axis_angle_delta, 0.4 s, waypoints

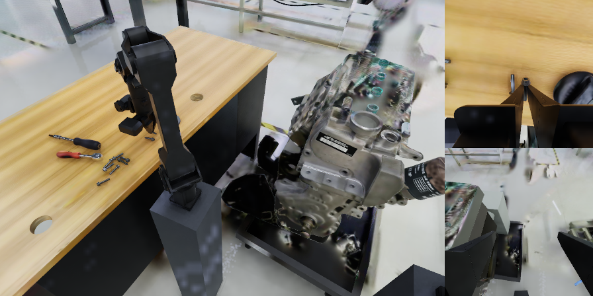R 354 -315 276, 75 -1 -66, -3 -100 -1, 86. L 162 539 27, 0 0 -100, 100 1 0, 3. Camera -325 40 618, 62 31 -72, 43 -90 -1

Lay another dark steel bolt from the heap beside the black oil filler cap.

right position: 0.0 0.0 0.0; rotation: -0.58 -0.78 0.23 0.1
left position: 0.0 0.0 -1.3; rotation: -0.68 0.60 0.42 0.2; gripper: 0.0
